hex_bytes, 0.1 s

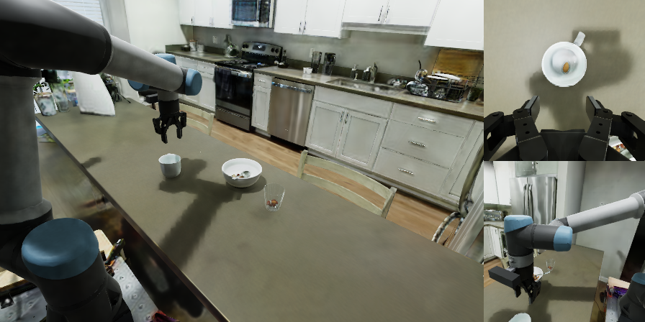R -259 425 944, 0 100 -1, 66 1 75, 57. Camera 613, 2 48 87, 100 -4 0

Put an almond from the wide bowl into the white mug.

800800800800800800002
